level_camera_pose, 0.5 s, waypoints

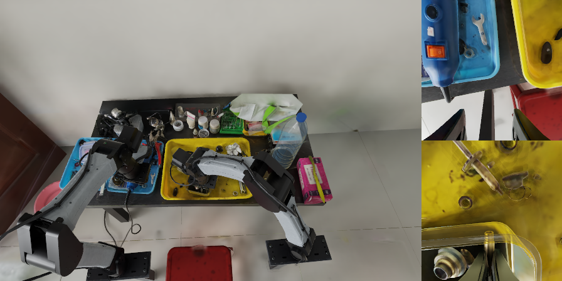R -43 893 381, 7 99 16, 96 -2 -29, 7. L -268 773 351, 2 99 13, 98 0 -20, 38. Camera 925, -2 84 55, 100 3 0
R489723345507599516596498471007 L433693338502599513598500480038

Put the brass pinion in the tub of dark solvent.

R488723344506599515596498473001 L433693338502599514598500480038
